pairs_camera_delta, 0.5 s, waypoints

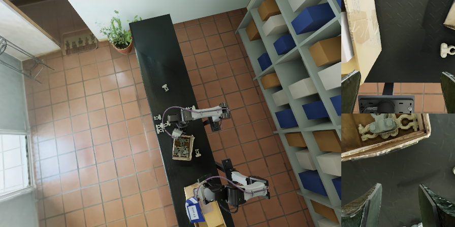R 80 126 1139, -9 70 71, -94 -30 18, 39. L 214 452 936, -50 29 82, -24 -95 19, 87. Camera 1331, 0 -18 -98

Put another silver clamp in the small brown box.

R: position x=-37 y=-97 z=+38 rotation rx=+1.4 ry=+5.2 rz=+39.1 grip=+1 | L: position x=+0 y=+0 z=+0
